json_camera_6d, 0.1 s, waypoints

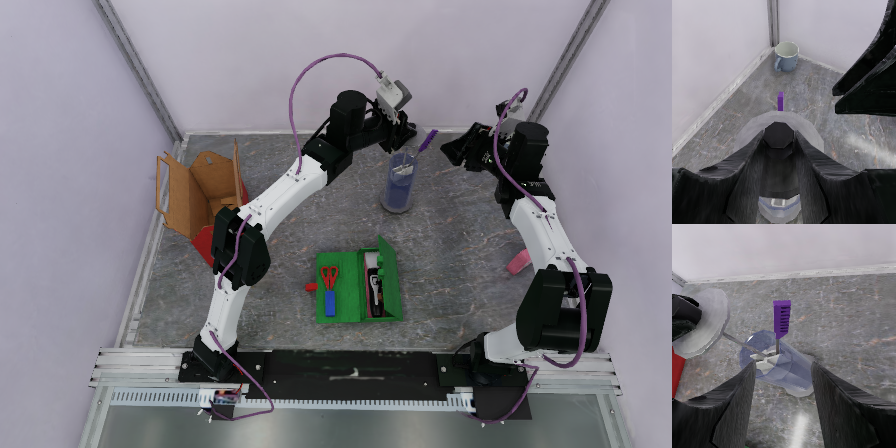R 275 -180 898, -42 -62 66, 84 0 54, 45. L 170 -220 880, 87 -38 32, 49 75 -45, 23. Camera 970, -4 -50 -87
{"right": {"position": [0.275, -0.180, 0.898], "rotation": [0.335, -0.781, -0.528, 0.844, -0.001, 0.537], "gripper": 0.045}, "left": {"position": [0.170, -0.220, 0.880], "rotation": [0.075, -0.546, -0.835, 0.491, 0.749, -0.445], "gripper": 0.023}}

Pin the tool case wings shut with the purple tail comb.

{"right": {"position": [0.275, -0.197, 0.907], "rotation": [0.277, -0.810, -0.516, 0.812, -0.090, 0.577], "gripper": 0.045}, "left": {"position": [0.170, -0.219, 0.882], "rotation": [0.079, -0.552, -0.830, 0.480, 0.751, -0.453], "gripper": 0.000}}
